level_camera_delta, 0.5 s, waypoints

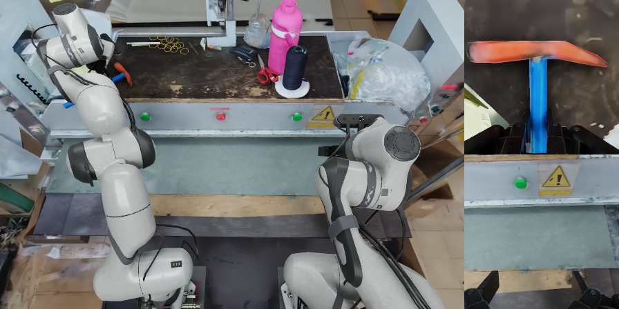R 317 759 456, 1 88 47, 100 1 -4, 88. L -531 832 852, -5 99 12, 63 12 -77, 21. Camera 1203, -2 86 51, 100 2 0

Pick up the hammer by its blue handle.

L552464454500485500479
